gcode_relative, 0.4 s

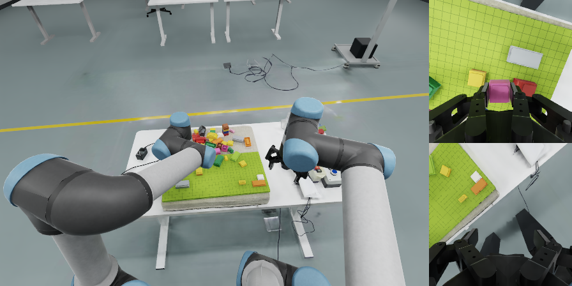R 332 -243 316, 1 1 -100, -65 -76 -1, 85. L 536 119 137, 0 0 -100, -27 96 0, 30. Camera -100 12 946, 69 -2 -72, -6 -100 -3

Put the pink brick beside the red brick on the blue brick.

T2 G91 G1 X66.9 Y-15.2 Z-3.8 A0.0 B0.3 C34.0 S0.2
